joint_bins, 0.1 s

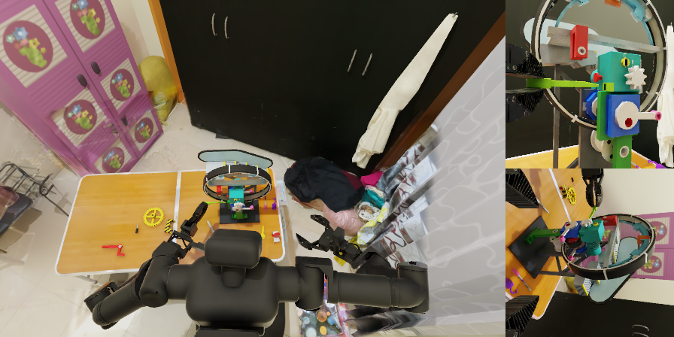R joints -32 -102 96 -115 -52 -50 13, 301 -275 328, 61 75 -26, 77 -63 1, 105. L joints 25 51 -23 -118 -58 12 23, 406 181 268, 90 -44 0, 0 0 -100, 14. Camera -142 -42 1521, 52 -1 -85, 2 -100 2

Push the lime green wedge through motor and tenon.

128 128 128 128 128 128 128 255 126 127 127 129 128 127 128 0
